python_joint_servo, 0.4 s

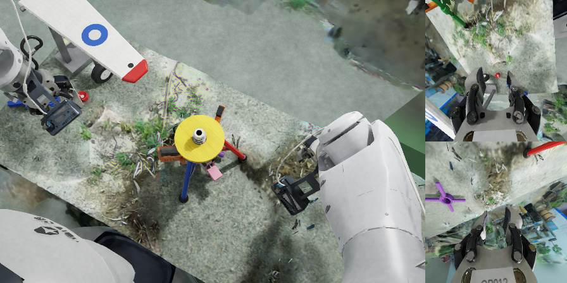R joints -133 63 103 -91 -94 -26 -34, 491 -283 171, 19 12 -97, 40 90 19, 33. L joints 126 29 -109 -124 54 -39 -6, 341 230 183, 14 -34 -93, -89 38 -27, 47. Camera 176 -213 956, 30 17 -94, 48 -88 0
right.servo_j([-2.316, 1.102, 1.789, -1.589, -1.641, -0.451, -0.592])
right.gripper.move(0.033)
left.servo_j([2.204, 0.511, -1.905, -2.162, 0.946, -0.683, -0.113])
left.gripper.move(0.047)

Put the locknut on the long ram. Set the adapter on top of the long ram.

right.servo_j([-2.480, 1.131, 1.707, -1.523, -1.594, -0.596, -0.345])
right.gripper.move(0.032)
left.servo_j([2.378, 0.792, -1.955, -2.102, 1.132, -0.631, -0.243])
left.gripper.move(0.048)
